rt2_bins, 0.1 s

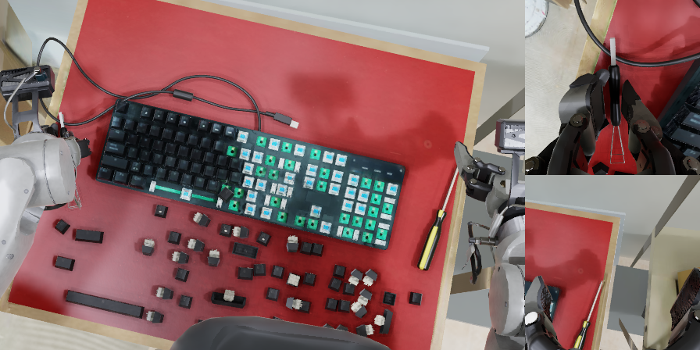R 464 -249 155, 82 12 -57, 15 -99 1, 121. L 378 342 15, 32 12 -94, 34 -94 0, 11. Camera 194 16 1222, 16 3 -99, 19 -98 0

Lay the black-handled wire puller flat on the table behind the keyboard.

0 128 128 128 128 128 128 0 128 128 128 128 128 128 255
